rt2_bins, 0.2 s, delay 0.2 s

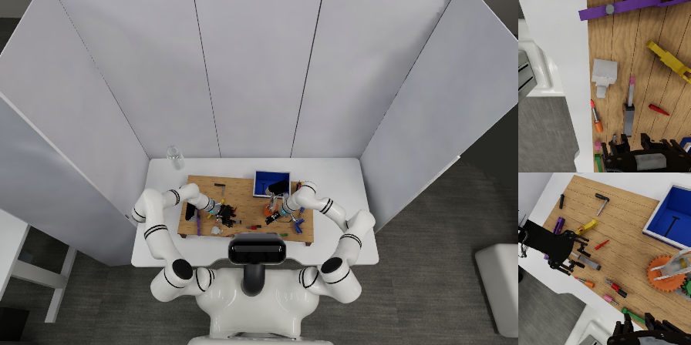R 306 -68 228, 2 34 -94, 49 -82 -29, 26. L 343 106 158, -1 -51 -86, 100 -1 0, 25. Camera -162 13 1510, 48 -2 -87, -1 -100 2

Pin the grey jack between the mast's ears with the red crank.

0 129 134 119 127 120 155 148 128 128 128 128 128 128 150
